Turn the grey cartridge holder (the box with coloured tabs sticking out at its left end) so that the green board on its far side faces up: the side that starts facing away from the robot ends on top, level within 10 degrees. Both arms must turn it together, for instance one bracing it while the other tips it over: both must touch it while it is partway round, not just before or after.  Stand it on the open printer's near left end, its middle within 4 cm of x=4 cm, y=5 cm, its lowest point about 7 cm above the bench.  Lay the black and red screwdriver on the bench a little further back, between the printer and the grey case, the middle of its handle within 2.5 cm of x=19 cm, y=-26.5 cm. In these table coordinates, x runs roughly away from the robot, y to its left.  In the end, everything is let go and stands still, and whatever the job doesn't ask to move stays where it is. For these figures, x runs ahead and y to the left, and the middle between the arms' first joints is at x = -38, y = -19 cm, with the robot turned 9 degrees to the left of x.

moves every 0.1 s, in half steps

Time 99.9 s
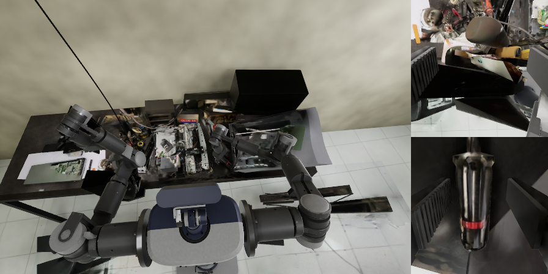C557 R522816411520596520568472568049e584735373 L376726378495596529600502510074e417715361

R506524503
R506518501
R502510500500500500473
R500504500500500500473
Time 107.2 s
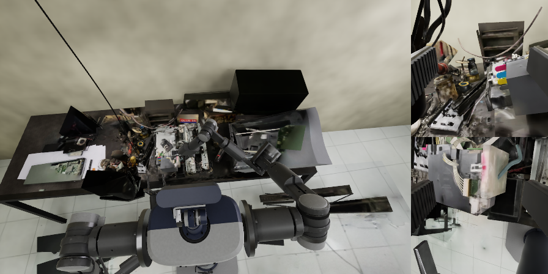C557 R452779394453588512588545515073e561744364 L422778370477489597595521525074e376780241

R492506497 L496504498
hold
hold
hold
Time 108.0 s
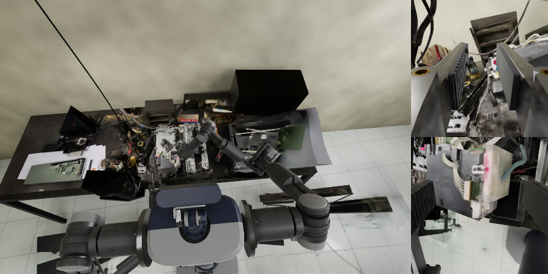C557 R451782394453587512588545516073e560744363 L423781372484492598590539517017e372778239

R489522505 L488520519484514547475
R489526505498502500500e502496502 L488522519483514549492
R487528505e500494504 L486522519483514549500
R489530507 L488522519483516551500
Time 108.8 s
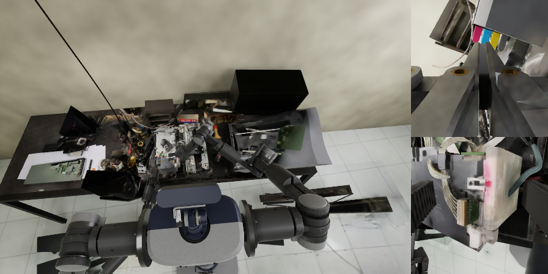C557 R445792397453587511588546513073e558745362 L420793383506516599536592483000e364774237

R490514499e499490506 L499526558492506525500e546524520
R492510499e503488508 L506524567497502508500e544530540
R498508504 L505518555
R498506502 L504508539
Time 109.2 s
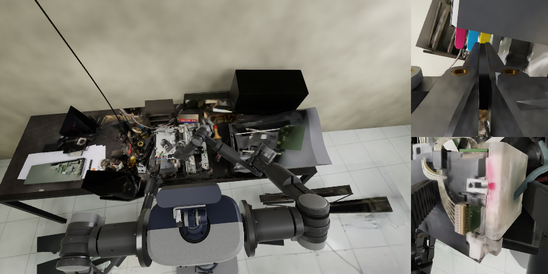C557 R444794396453588511588546513073e557744362 L421798394507519598528594480000e371778242

R494504499 L508504521
R490504499 L509498507
R490502499 L512498501
R490502499e497486508 L512498501
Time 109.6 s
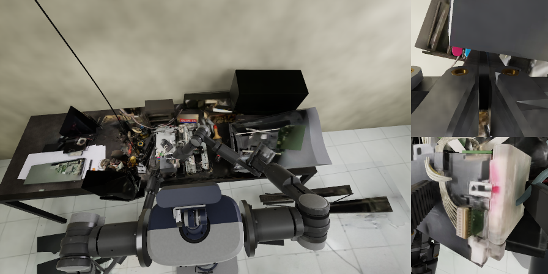C557 R442795396453588511588546513074e556744362 L421798396506519598528594480000e372779244

R492502499e499484510 L510498501
R494500501 L510498501
R496498500 L508500501
L506500499e511500495
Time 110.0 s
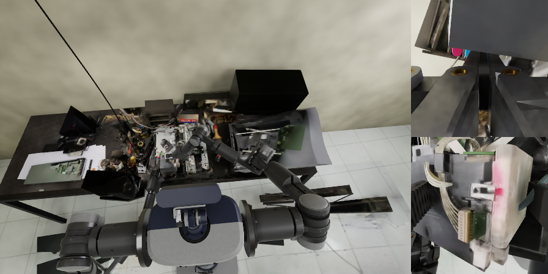C557 R442795397454588512589545513077e556742364 L421798396505519598528594480000e374780244

L504498498e511500495
hold
L506500499
L506500501
L504498500
L504498498
L504500498
L504500500
L504498498
L504500498
R498496500 L504498500
R498494500 L504494498
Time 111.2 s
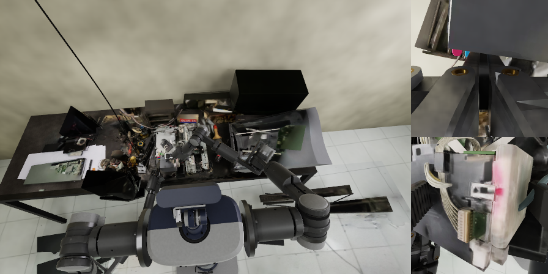C557 R442795397454588512589545513077e556742364 L421798397505519598528594480000e375780244

R498490498 L504490498
R498488498502498500500e505486513 L504486500
R498482500506498501500e509484513 L504482500
R500480500510498501500 L504480498
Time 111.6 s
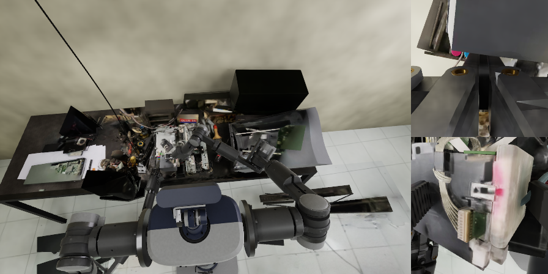C557 R442793397454588513588544514077e557740365 L421795396505519598528594480000e376780243

R496478498514496501500 L504478496e517498488
R496480496518492502500 L503478494502498498500e521498486
R497480494522490502500 L503480490
R499480494524490502500 L505480490502498498500
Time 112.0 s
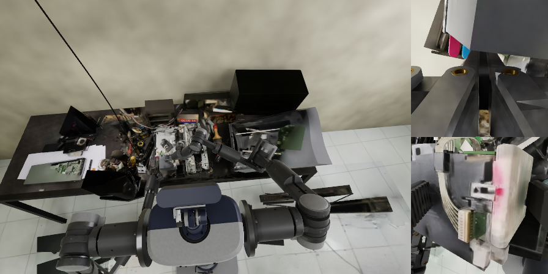C557 R442790396452585522587543523077e559740366 L421792396504519598528594481000e378780241

R497482492528488503500 L503482488502496498500
R497484492532486503500 L503486488502496500500
R497490490532484505500e531504507 L505488486504494500500
R497494488532482505500 L505492484504494498500
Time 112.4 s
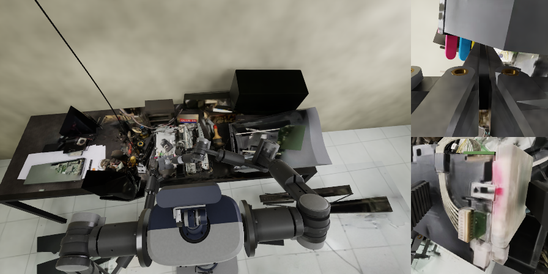C557 R441786395446576537582536544077e566741367 L421788393499516599529595485000e381779239

R501498490532482505500 L505498484504496498500
R501502488529482507500 L505500484504496500500
R501506488529482507500 L506502482504494500500e513496487
R499506488531482507500 L506502482504494500500e515496487
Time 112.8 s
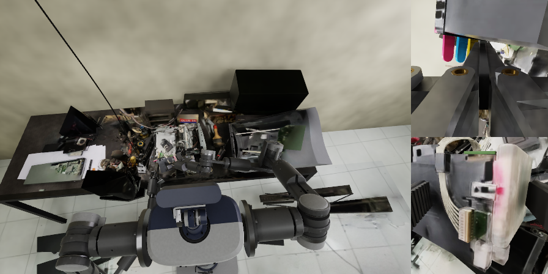C557 R440785394437562547573527563077e574744366 L421788389494512599530595490000e382778237

R499506486531480509500 L504504482502494500500
R501508484529480509500 L506502482504494500500
R503508488527482511500 L507502485504494500500
R501508488527482511500 L507504485504496500500
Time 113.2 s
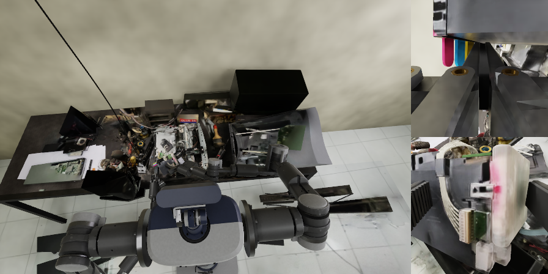C557 R440785393426545550561515578077e584749363 L421789385488510599530595494000e383778235

R503510488527482511500 L507502485504494498500
R501510488527482513500 L507504487504494500500
R503516492527486513500 L507504489504496498500
R503518490525486514500 L507506489504496500500
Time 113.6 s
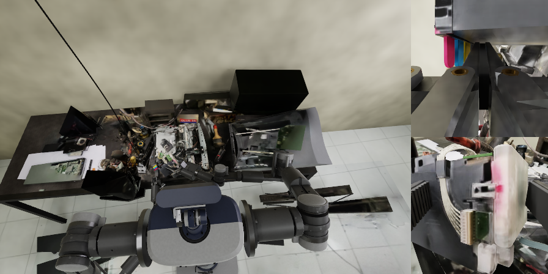C557 R439785391415525547549502587077e592756357 L421790382484507598530595498000e384778235

R503514492513492507500 L505502492
R505516494511494507500 L507502495
R499508494521488514500 L503504494502498498500
R503516494513494509500 L505504494
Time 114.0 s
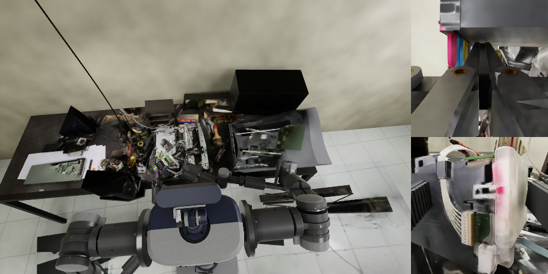C557 R439787391411513543543494590077e596765347 L421791381482506598530595500000e385778235

R502516496509496507500 L506506497502498500500
R501510494513494509500 L502504496
R502512496511496509500 L504504496
R501514494509496507500 L504504496500498500500
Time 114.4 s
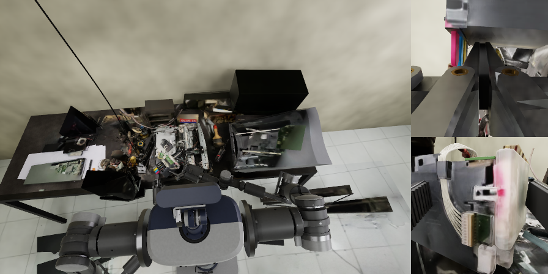C557 R439788390408503540539487591077e595773334 L421792380480505598530595501000e385778235

R500512498507498507500 L504504498
R500510498505498507500 L504504498
R500508498504498504500 L502504498
R498506498504500504500 L504504500
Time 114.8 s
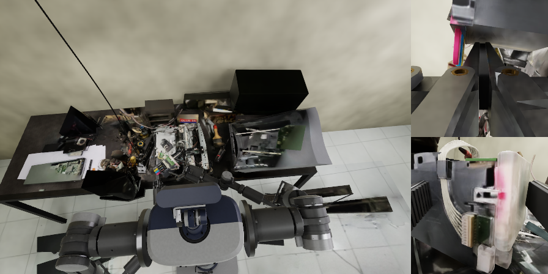C557 R439790390408497538538484591077e591778323 L421793380480505598530595502000e386779235

R498504498504500504500e479514462 L502504500
R498506498502500504500
R498504498504500504500 L504502500
R498504498
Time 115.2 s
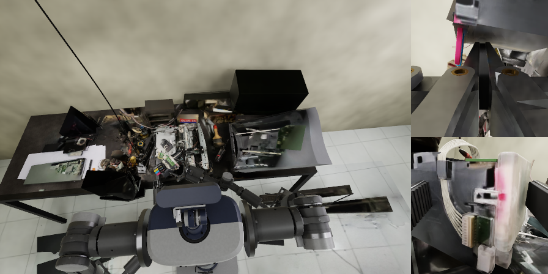C557 R439791390408494538539482590077e587781317 L421793380479505598530595502000e386779236

R498504498 L502502500
R498504498502498500500 L502504500
R498504498 L504504500
L504504500
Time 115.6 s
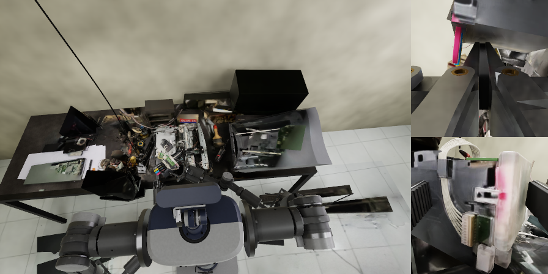C557 R439791390408493538538482591077e586781316 L421794380479504598530595502000e386779236

R498502496 L502504500
R498504496 L502504500
R498502498 L502504500
R498502498
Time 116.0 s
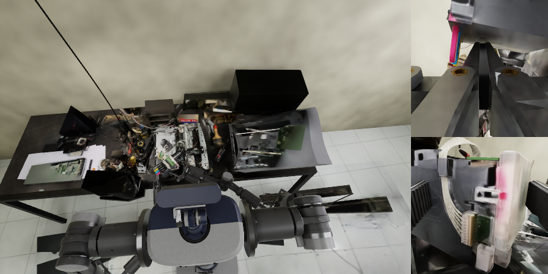C557 R439791390408493538538481590077e586781315 L421794380480504598530595502000e386779236

R498502496
R500502496
R500502496
R498502496
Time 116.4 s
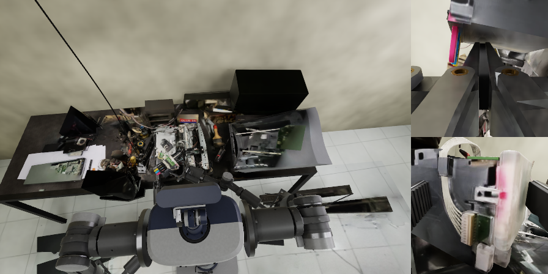C557 R439791390408493538538481590077e586781315 L421794380480504598530595502000e386779236

R498502496
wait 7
R498500496
R502500500 L500502496
R506500503e500500496 L497502494
R508500503 L495504493
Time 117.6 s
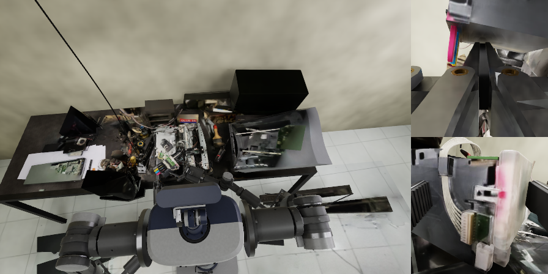C557 R439792390407493537538481591077e586781315 L422794379480504598530595502000e385779236

R508498505 L493504493
R524496502 L492502477
R540494498 L496500461
R556494485 L505500444
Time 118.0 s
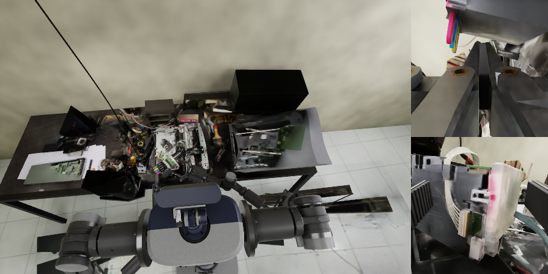C557 R445790389407492536537481591076e592781314 L421795374481504598530595502000e383777232

R567494476 L512500431
R554498479 L511502445
R540500486 L508502463
R519502494 L504500482
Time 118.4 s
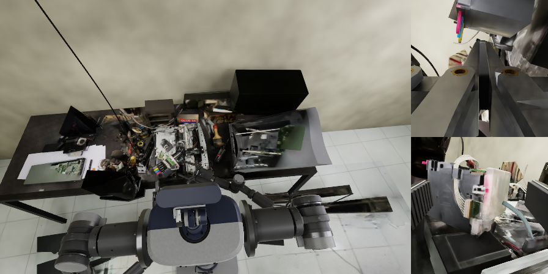C557 R454789385407492536537481591076e602781312 L423795364481505598530595502000e381774227

R506502499 L500502496
hold
hold
hold
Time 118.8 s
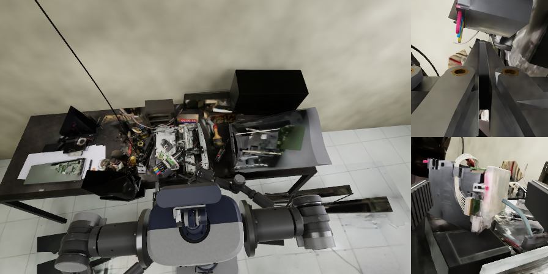C557 R455789384407493536537481591076e602781311 L423795363481505598530595501000e381774226

hold
hold
hold
hold
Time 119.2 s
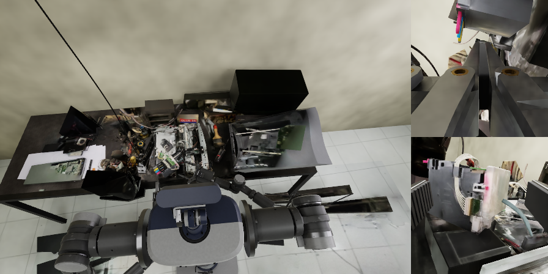C557 R455789384407493536537481591076e602781311 L423795363481505598530595501000e381774226

hold
hold
hold
hold
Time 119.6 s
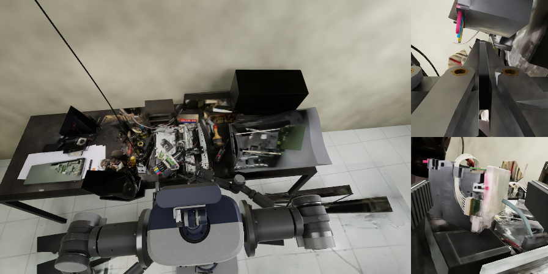C557 R455789384407493536537481591076e602781311 L423795363481505598530595501000e381774226

done
